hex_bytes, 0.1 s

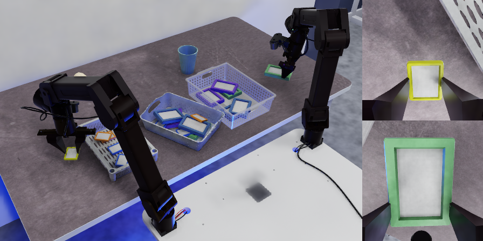R 409 855 1330, -12 99 5, 41 0 91, 66. L -344 878 911, 1 100 -1, 100 -1 1, 38. Camera 955, 0 64 77, 100 0 0

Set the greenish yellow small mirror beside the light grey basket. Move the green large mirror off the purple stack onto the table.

8047FE8BE7FF7F67FE5638047FF8A480780B7FFB16
